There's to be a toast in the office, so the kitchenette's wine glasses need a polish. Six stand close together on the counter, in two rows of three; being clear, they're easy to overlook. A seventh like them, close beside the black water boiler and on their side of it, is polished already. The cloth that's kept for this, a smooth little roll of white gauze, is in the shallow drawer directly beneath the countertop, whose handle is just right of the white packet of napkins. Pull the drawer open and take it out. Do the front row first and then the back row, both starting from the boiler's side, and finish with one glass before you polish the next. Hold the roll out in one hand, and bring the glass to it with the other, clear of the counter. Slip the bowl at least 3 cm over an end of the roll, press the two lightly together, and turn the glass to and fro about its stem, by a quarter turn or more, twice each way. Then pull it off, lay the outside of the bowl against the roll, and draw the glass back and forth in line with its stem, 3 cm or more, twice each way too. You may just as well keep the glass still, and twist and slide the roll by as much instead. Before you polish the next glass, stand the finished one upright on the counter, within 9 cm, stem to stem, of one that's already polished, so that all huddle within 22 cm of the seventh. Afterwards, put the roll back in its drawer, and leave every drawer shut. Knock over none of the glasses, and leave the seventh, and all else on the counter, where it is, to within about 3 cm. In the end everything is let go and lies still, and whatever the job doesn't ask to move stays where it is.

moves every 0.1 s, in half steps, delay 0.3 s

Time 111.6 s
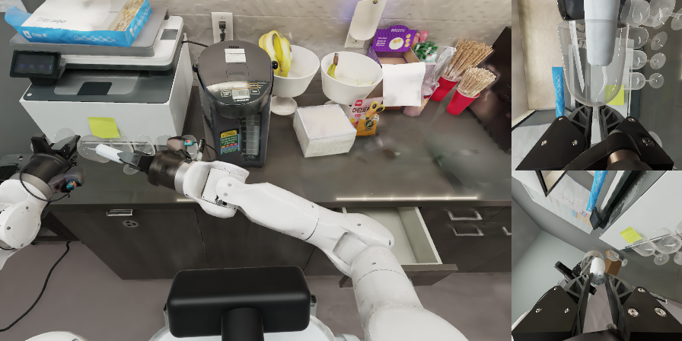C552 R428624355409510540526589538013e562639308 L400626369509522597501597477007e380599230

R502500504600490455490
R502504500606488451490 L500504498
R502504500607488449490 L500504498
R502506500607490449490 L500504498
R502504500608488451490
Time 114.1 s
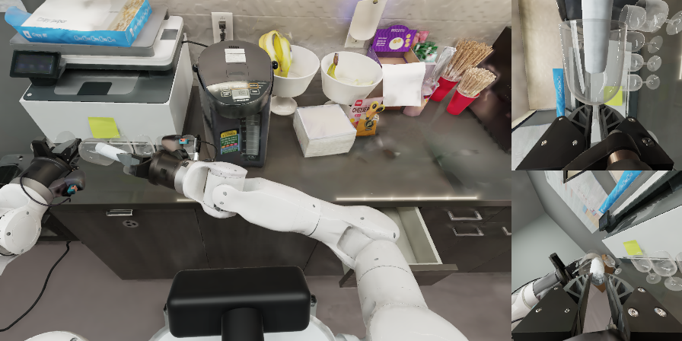C552 R428623356409509541538557572013e564634311 L401626367509523597501597477007e380598227

R500504500609490449490
R502506502600490453490
R502506500592490456490
R502506502512500493490
R502504502435508527490
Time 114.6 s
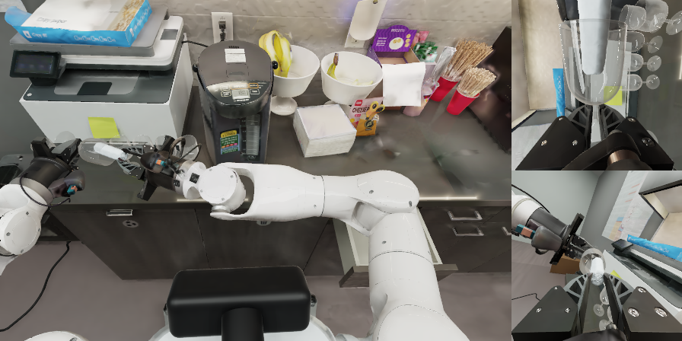C552 R428623356409508541532453582013e568615318 L400626367509523597501597477007e381598227

R502502500402510543490
R502496504394512549490
R502496504391514551490
R502496504392514549490
R502498504392512549490
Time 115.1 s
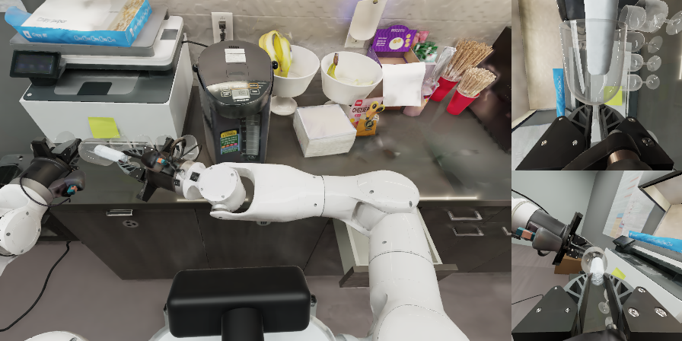C552 R428624356409510540537479590013e567617317 L401626367509523597501597477007e381598227

R504496506391514551490
R504498506398514547490
R504498504408512542490
R504498506449506524490
R504498506486502507490
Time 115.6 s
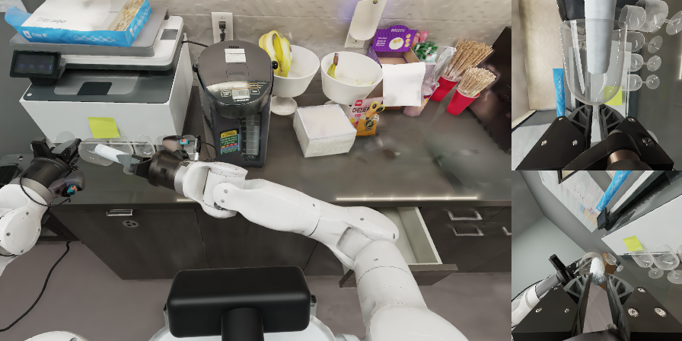C552 R428624355409510540532578554013e563637310 L400626367509523597501597477007e381598227

R502500504
hold
hold
hold
hold
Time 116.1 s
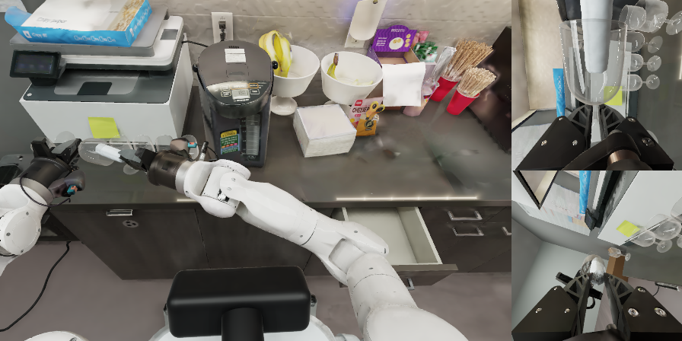C552 R428624356409510540521594525013e560643306 L401626367509523597501597477007e380598227

R502500502522498491490 L497502512500504498494
R500500502545496480490 L497506524500510496494
R500502500572492467490 L474508533500506498494
R498502498590490458490 L452510534
R500504496586490458490 L445506521
R498504494580490462490 L445504509
R498504494557492473490 L457496480
R498504494537494482490 L468490458
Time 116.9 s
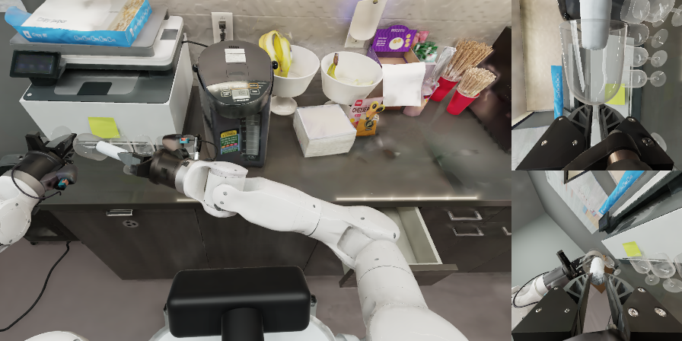C552 R428623357409509541539558572013e564635311 L394627373513522597501597477007e380599231

R500504496518498491490 L500488452
L532488457
L535494488
L515502515
L511502515
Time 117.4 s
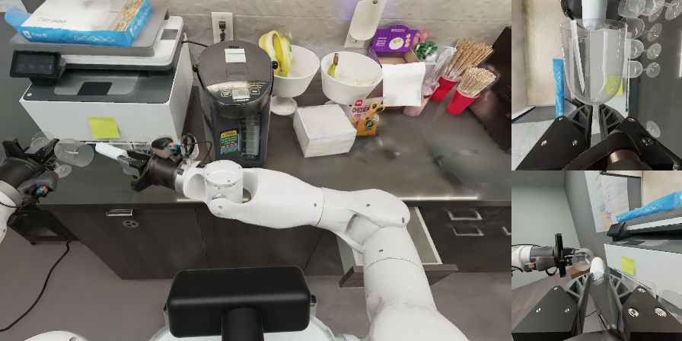C552 R428624356409509541542520588013e567626315 L389626366513523597501597477007e381598226

L516500503
R498500496 L531498487
R498500496 L545496480
L541494482
L529494485
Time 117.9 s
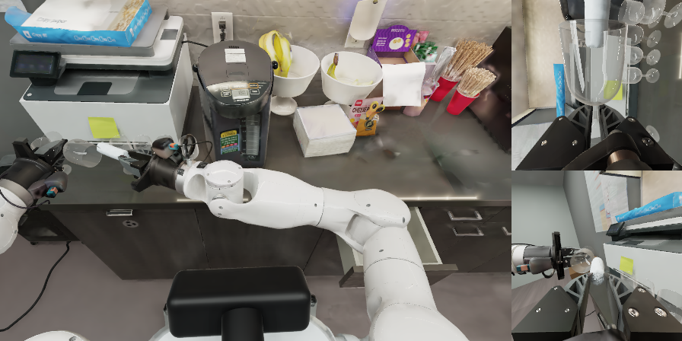C552 R428624357410510542543520588013e567626315 L394626366512523597501597477007e381598225

L506498496
L490500508
L471502519
L459504526
L463504522
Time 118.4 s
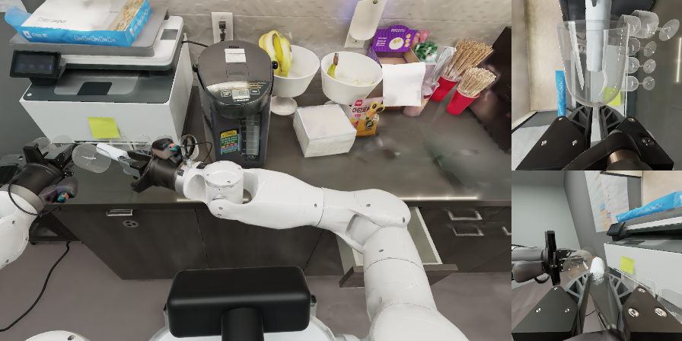C552 R428624356409510541542519588013e567626315 L400625363512523597501597477007e382598222

L473502517
L498500504
L514496497
L535494486
L545492478
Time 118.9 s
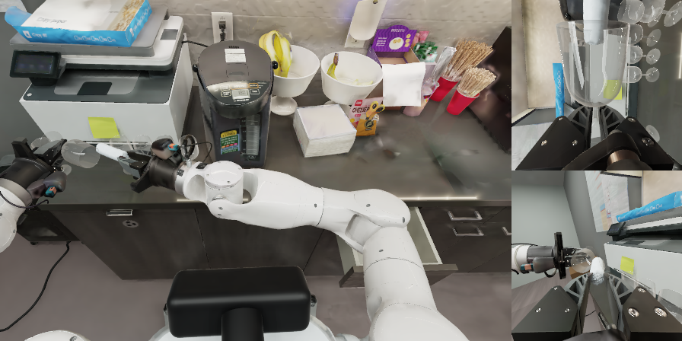C552 R428624356409510541542520589013e567626315 L392626367512523597501597477007e381598225

L541494480
L529494485
L506498498
L492500510
L471502519
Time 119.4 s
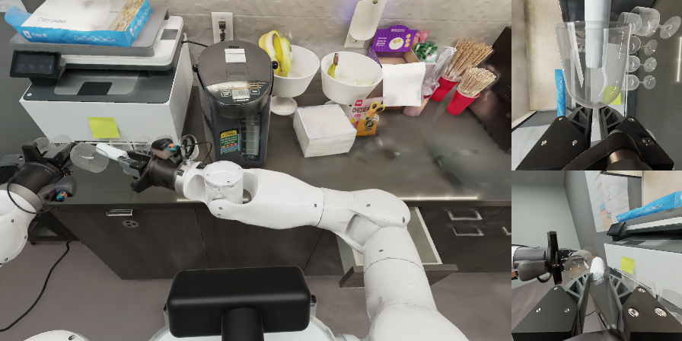C552 R428624356409510541542519589013e567626315 L399625363512523597501597477007e382597223

L461504524
L463502522
L473502517
L482498495
L483494477
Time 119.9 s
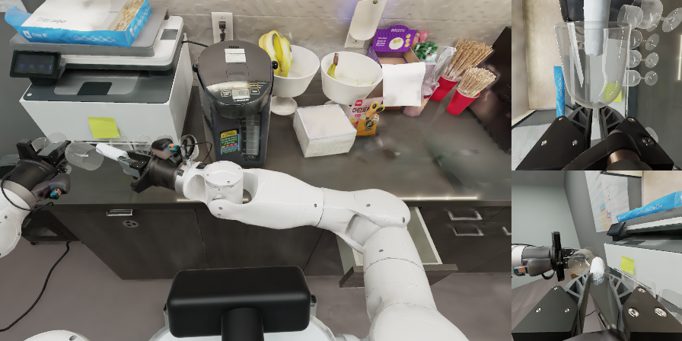C552 R428624356409510541542519589013e567626315 L394626366512523597501597477007e381598224

L487494481
L494496494
hold
hold
hold
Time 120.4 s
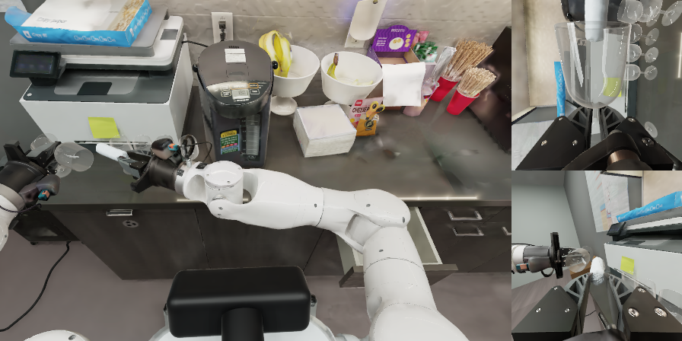C552 R428624356409510541542519589013e567626315 L390626364512523597501597477007e382597223

hold
L483500487499496488494
L467502476495492476494
L485536485490484455494
L514566501487480439494
L546588510485480435494
L555588515485480435494
L569590513485482435494
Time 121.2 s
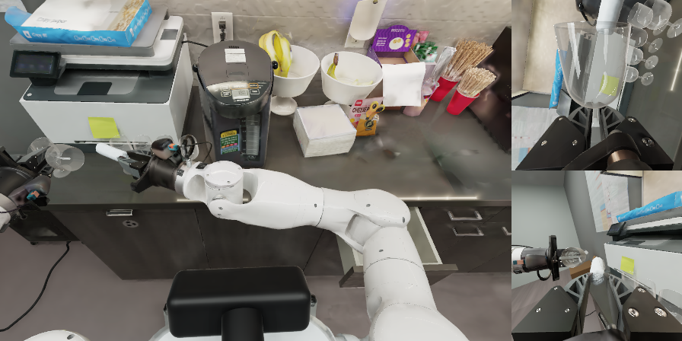C552 R428624356409510541542519589013e567626315 L387629361510524597528593474007e382597221

L575590514485482435494
L593592514485484437494
L605590515485484439494
L618590512485486439494
L622588510485486441494
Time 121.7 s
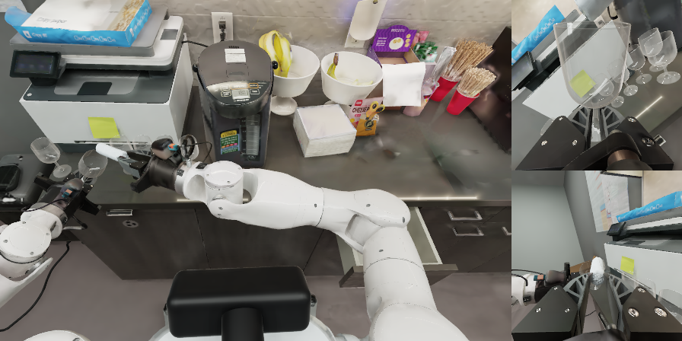C552 R428624356409510541542519589013e567626315 L401651364507530595580555476007e380600233

L609578527486490451494
L596568543490494459494
L559544565495496480494
L536524578
L517514565
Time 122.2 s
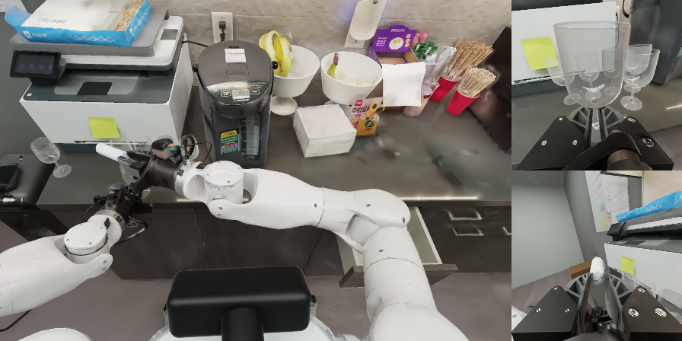C552 R428624356409510541542519589013e567626315 L426671370510536593599505487007e379603257

L512520539
L505522514
L504516506
L502510502
L500506502
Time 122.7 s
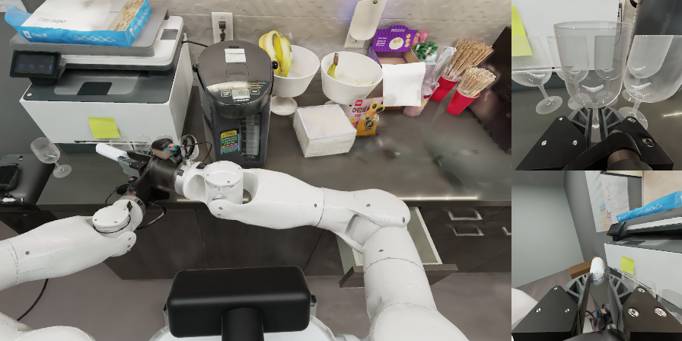C552 R428624356409510541542519589013e567626315 L432677382511537592599500488007e384607273

L500504500
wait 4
L500502500500500500538
L500502498500500500538
L494482454500500500529
L488462411500502502509
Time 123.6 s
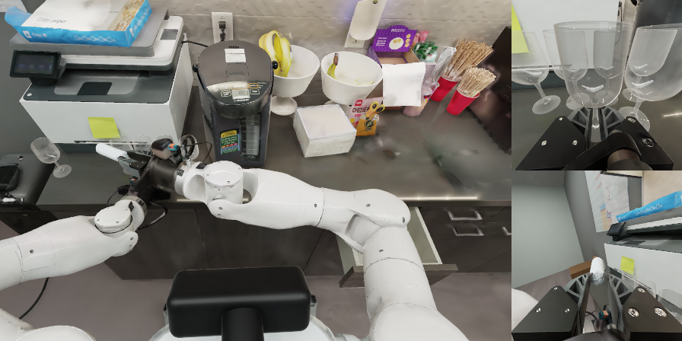C552 R428624356409510541542519589013e567626315 L432679383511537592599500488011e384607273

L460446404507508518500
L440432417516516535500
L425436440520520547500
L420438456522522553500
L422438464524522553500
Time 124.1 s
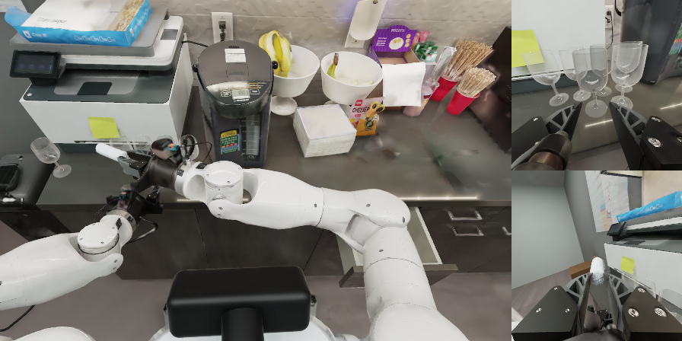C552 R428624356409510541542519589013e567626315 L429672368515535593598510481044e380604259

L427434467526524553500
L441428471524524553500
L451424474523522555500
L473412477525524555500
L489408477526524553500
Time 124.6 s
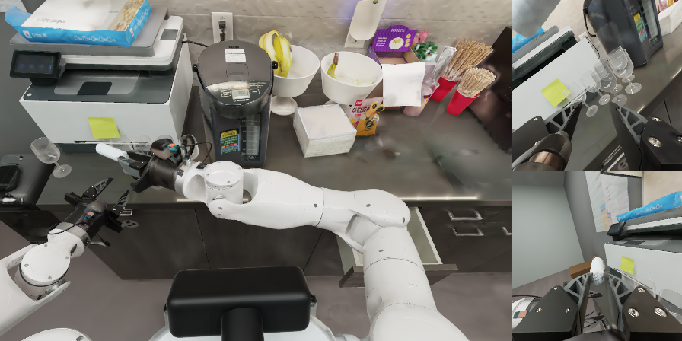C552 R428624356409510541542519589013e567626315 L415657357524525594573559465044e380599232

L509398480526526553500
L519394483525526555500
L530406505522524547500
L535422524518520539500
L538458542513512523500
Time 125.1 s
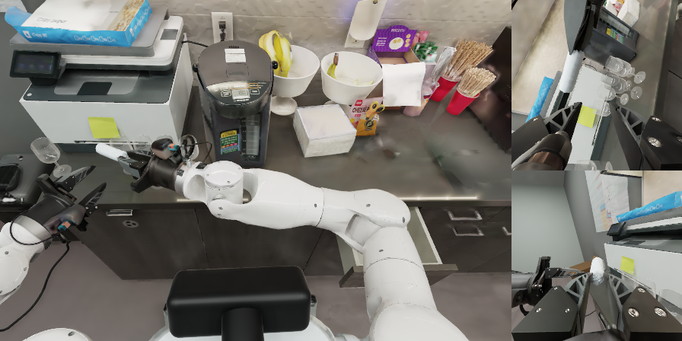C552 R428624356409510541542519589013e567626315 L412638352535521591531589467044e384596218

L534488552506506506500
L526504541
L519502531
L509500516
L504498506
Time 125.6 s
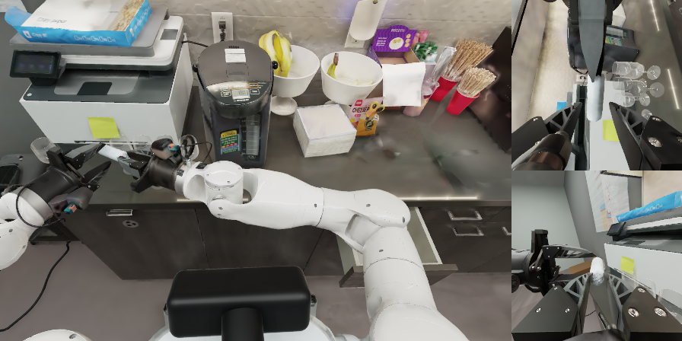C552 R428624356409510541542519589013e567626315 L420625359542521589500597477044e382597223

hold
hold
L500498500502498500460
L500498500502498500460
L502500498500500500471
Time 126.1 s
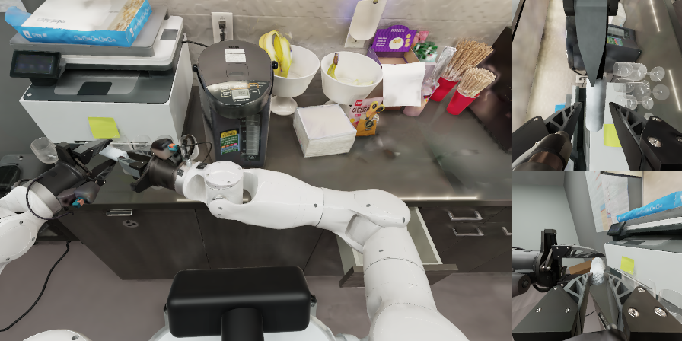C552 R428624356409510541542519589013e567626315 L422625362542521588500597477044e381597227

L502498498500502500484
L502498498500502500484
L502500498500500500484
hold
hold
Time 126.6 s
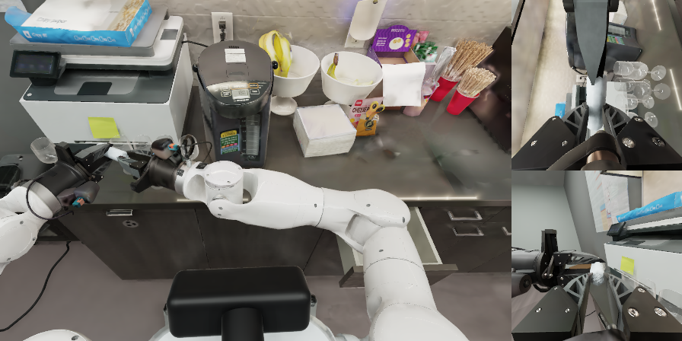C552 R428624356409509541542520589013e567626315 L421625362541520589501597477017e381597227

hold
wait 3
R500500500500500500525
R500500500500500500525
R500500500500500500518
L494500502
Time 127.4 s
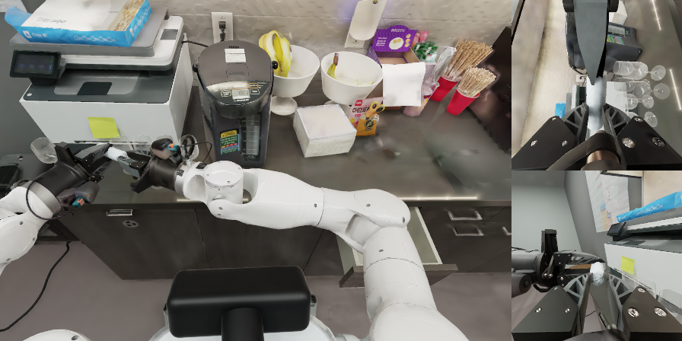C552 R428624356409509541542520589015e567626315 L421625362541520589501597477017e381597227

L494500502
L496500502
L496500502
R498502502
R496502502
R494504502
R492504502
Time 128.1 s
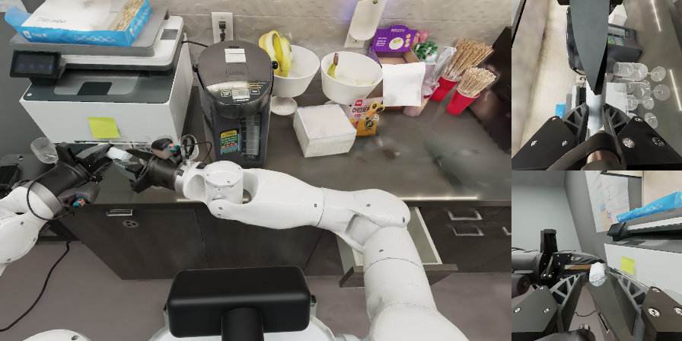C552 R428624356409509541542520589035e567626315 L422625361542520589501597477017e381597227

R494502502
hold
hold
hold
hold
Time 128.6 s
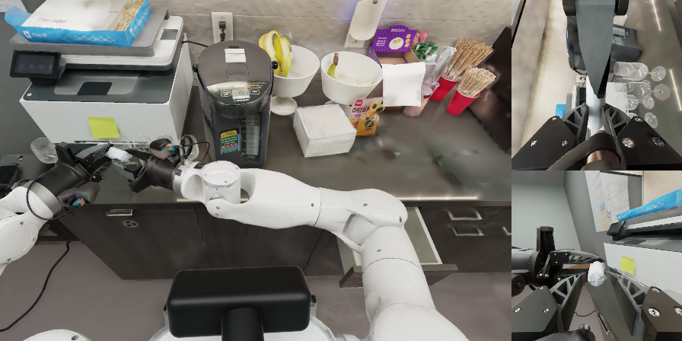C552 R427625357409510541542519588035e566626315 L422625361542520589501597477017e381597227

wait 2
R500498500500500500465
R500498498500500500465
R502498500500500500479
R502498500500500500487
R502498500500500500487
R500500500500500500487
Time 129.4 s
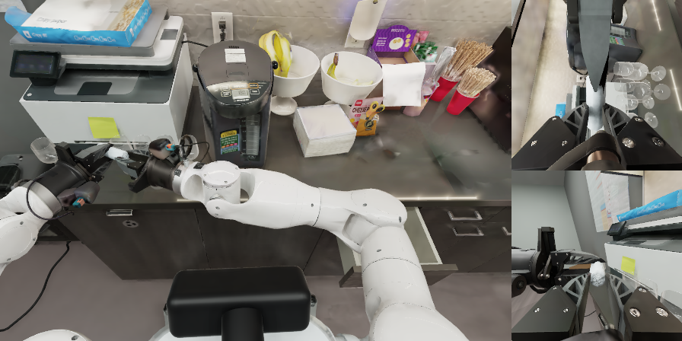C552 R427625357409509541542519589014e565626315 L422625362542520589501597477017e381597227

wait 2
L500500500500500500526
L500500500500500500526
L494498494500500500520
L486498489
L445502467496494492500
L408506450491486482500
L395534467486472461500
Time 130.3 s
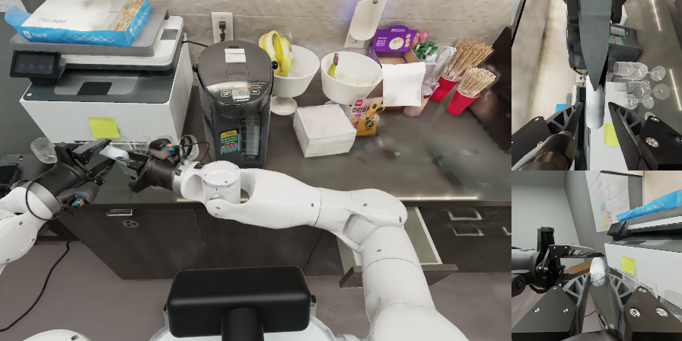C552 R427625357409509541542519589014e566626315 L421625361542520589501597477041e381597226

L408558492486464447500
L422576502485462443500
L426576504483464441500
R502498500498500500490 L427576513483464441500
L425576518485464443500
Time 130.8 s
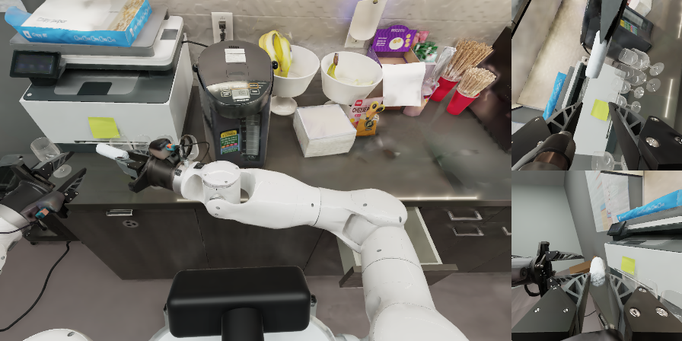C552 R427625357409509541542519589014e566626315 L400631355529516594536589474041e383596219

R504498498498500504490 L424580532487464443500
R504498498496500504490 L420580544489464443500
R504500498494500504490 L423578558489468445500
R504496498496500504490 L423578566490470447500
R504500498496500504490 L425576571490470451500
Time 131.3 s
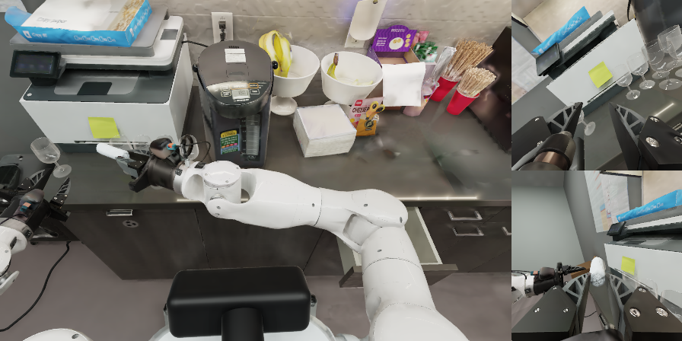C552 R427624357409509541542521588014e566626315 L378650360504520598584552486041e381598228

L427578569490470451500
L449556554494478464500
L468542537493486478500
L487522519496494490500
L498508508
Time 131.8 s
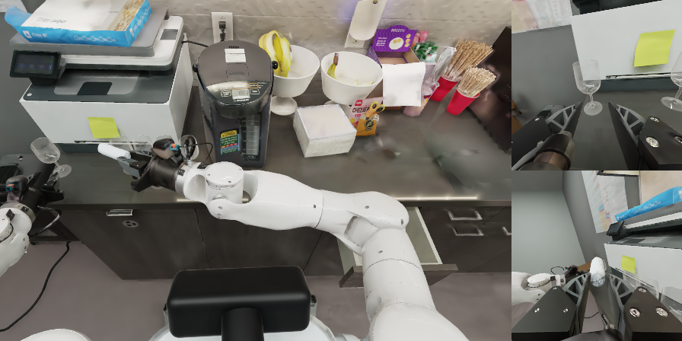C552 R428624356409508541542524588014e567628314 L358668374488530595599509510041e378602249

L504504502
L502502500
hold
hold
hold
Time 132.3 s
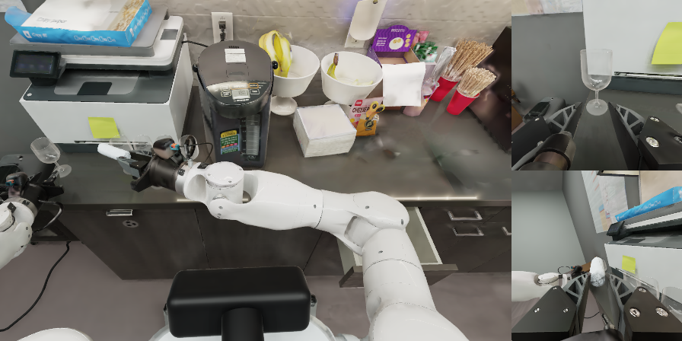C552 R428624356409508541541525588014e567628314 L354673379485534593599500516041e379603257

L499508516
L496514536
L495522556
L495526568
L497522558
L502516546
L501508524
L504502510
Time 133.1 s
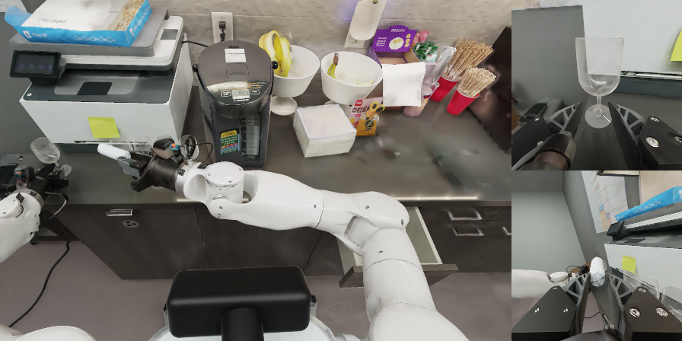C552 R428624356409508541541525588014e567628314 L352678389485534593599499516041e382607268

hold
hold
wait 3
L500500500500500500460
L500500500500500500460
L500500500500500500473
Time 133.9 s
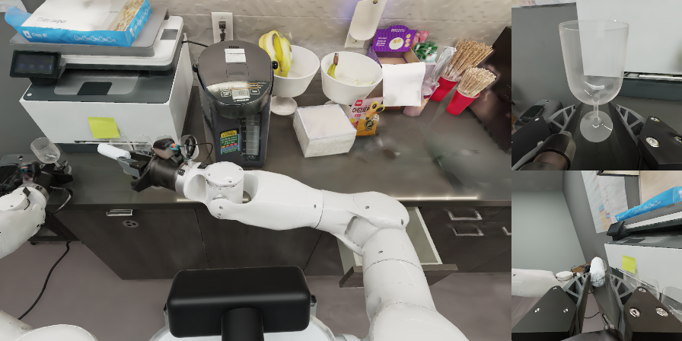C552 R428624356409508541541525588014e567628314 L352679394485534593599500516041e384609274

L500500500500500500492
L500500500500500500494
L500500500500500500494
L500500500500500500494
L500484500
